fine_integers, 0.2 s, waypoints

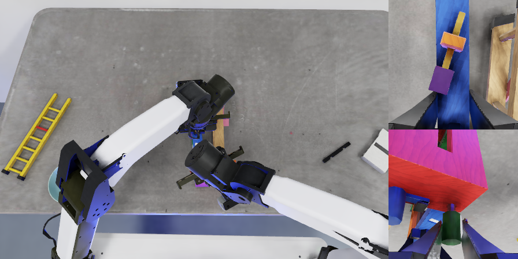R 247 4 145, 49 28 -83, -48 87 1, 16. L 358 17 112, 29 3 -96, 10 -99 0, 26. Camera 13 15 839, 41 1 -91, 2 -100 0
24652,407,14531,-6379,24761,2050,1560,35830,1724,11197,-30904,-1593,-4684,2585

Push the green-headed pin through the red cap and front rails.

24949,715,13952,-6337,24670,2029,0,35839,1747,11198,-30899,-1627,-4661,28
